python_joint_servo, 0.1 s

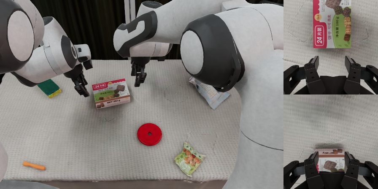R joints 14 29 10 -109 10 139 44, 573 24 103, -5 18 -98, -96 -28 0, 55. L joints -1 14 1 -135 -25 151 49, 521 225 94, 6 -20 -98, -96 -30 0, 55. Camera -112 -25 837, 63 2 -77, 3 -100 0
right.servo_j([0.238, 0.503, 0.170, -1.910, 0.167, 2.420, 0.767])
right.gripper.move(0.055)
left.servo_j([-0.025, 0.240, 0.016, -2.364, -0.431, 2.630, 0.847])
left.gripper.move(0.055)

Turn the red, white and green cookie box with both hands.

right.servo_j([0.235, 0.548, 0.180, -1.865, 0.174, 2.410, 0.748])
